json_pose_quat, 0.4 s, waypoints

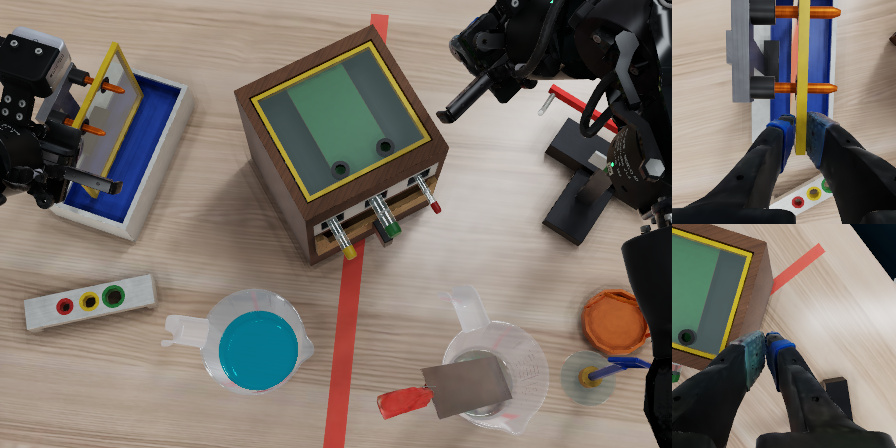R 468 -68 228, 34 45 -83, 80 -60 1, 0. L 373 259 139, 46 -9 -88, -20 -98 0, 5. Camera 132 -12 818, 28 4 -96, 13 -99 0
{"right": {"position": [0.468, -0.068, 0.228], "rotation": [0.129, -0.854, -0.430, -0.263], "gripper": 0.000}, "left": {"position": [0.373, 0.259, 0.139], "rotation": [0.024, 0.965, -0.098, 0.243], "gripper": 0.005}}

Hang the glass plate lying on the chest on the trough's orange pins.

{"right": {"position": [0.469, -0.068, 0.228], "rotation": [0.130, -0.854, -0.430, -0.264]}, "left": {"position": [0.376, 0.269, 0.141], "rotation": [0.024, 0.965, -0.094, 0.244], "gripper": 0.000}}
